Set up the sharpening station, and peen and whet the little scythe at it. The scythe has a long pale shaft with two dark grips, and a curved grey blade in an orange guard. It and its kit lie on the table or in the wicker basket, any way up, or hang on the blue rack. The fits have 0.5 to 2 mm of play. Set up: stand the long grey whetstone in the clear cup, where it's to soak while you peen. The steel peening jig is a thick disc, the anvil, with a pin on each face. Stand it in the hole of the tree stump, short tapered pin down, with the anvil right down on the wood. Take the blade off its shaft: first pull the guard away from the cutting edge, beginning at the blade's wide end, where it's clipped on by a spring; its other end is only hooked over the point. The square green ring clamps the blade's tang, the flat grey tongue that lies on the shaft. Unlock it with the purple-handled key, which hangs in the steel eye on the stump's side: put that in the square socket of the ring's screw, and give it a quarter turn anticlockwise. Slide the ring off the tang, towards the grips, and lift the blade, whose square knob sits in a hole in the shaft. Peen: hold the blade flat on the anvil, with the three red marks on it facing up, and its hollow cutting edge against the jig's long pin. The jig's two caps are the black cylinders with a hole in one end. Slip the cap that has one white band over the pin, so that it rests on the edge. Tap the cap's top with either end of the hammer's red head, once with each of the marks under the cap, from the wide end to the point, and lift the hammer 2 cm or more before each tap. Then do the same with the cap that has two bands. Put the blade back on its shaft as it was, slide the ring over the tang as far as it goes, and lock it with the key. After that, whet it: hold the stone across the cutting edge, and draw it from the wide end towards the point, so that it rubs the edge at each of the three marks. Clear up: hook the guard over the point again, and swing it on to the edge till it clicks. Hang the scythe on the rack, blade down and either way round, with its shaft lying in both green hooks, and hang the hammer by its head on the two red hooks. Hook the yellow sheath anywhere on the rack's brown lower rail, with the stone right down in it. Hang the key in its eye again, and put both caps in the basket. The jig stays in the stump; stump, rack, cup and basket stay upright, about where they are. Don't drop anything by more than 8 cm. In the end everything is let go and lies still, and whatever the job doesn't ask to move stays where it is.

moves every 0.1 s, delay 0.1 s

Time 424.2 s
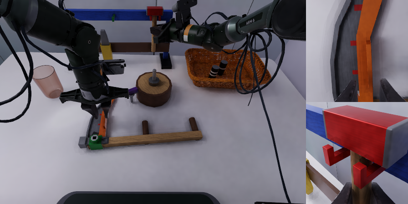C549 R501570399427524563566503575016 L465596318498600496600502510022

hold
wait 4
R500501498
R500502496
R500502493
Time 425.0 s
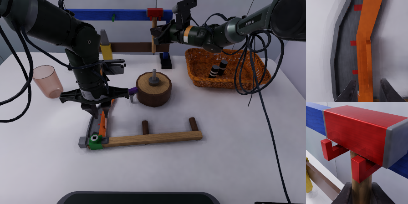C549 R501571399427524563566502575016 L465596318498600496600502510022

R500502491
R500501490
R500501490
R499501490
